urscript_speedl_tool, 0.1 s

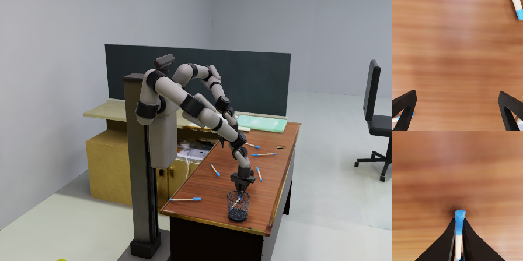R 199 843 1462, -12 97 -23, 90 0 -44, 7. L 190 768 1846, -3 100 1, -95 -3 31, 89. Base. Camera 857, 0 34 94, 100 0 0

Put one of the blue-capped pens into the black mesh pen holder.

speedl(in_tool([-0.010, 0.019, -0.029, -0.05, -0.04, 0.04]), a=5) # right
rq_move(255) # right
speedl(in_tool([0.000, 0.000, 0.000, 0.00, 0.00, 0.00]), a=5) # left
rq_move(3) # left
set_base([0.000, 0.000, 0.00])
